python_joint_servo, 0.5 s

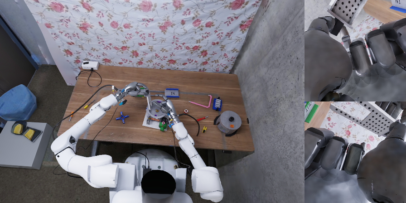R joints -64 -25 -23 -114 16 5 -5, 520 12 253, 20 98 5, -96 19 23, 62, tips -66 -128 230, -64 -204 232, -21 -142 134, -1 -145 130, 17 -145 120. L joints 24 65 48 -104 -49 -10 -11, 546 66 306, -25 -92 -31, 95 -17 -25, 12, tips -72 156 213, -73 178 214, -35 150 115, -15 151 116, 7 157 113. Camera -93 26 1264, 51 0 -86, 5 -100 2
right.servo_j([-1.123, -0.439, -0.394, -1.982, 0.275, 0.085, -0.086])
right.gripper.move(0.062)
right.move_thumb(-0.066, -0.128, 0.230)
right.move_index(-0.064, -0.204, 0.232)
right.move_middle(-0.021, -0.142, 0.134)
right.move_ring(-0.001, -0.145, 0.130)
right.move_little(0.017, -0.145, 0.120)
left.servo_j([0.422, 1.134, 0.842, -1.814, -0.849, -0.170, -0.197])
left.gripper.move(0.012)
left.move_thumb(-0.072, 0.156, 0.213)
left.move_index(-0.073, 0.178, 0.214)
left.move_middle(-0.035, 0.150, 0.115)
left.move_ring(-0.015, 0.151, 0.116)
left.move_little(0.007, 0.157, 0.113)

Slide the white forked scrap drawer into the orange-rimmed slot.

right.servo_j([-1.137, -0.457, -0.372, -1.991, 0.291, 0.089, -0.072])
right.gripper.move(0.065)
right.move_thumb(-0.066, -0.129, 0.230)
left.gripper.move(0.000)
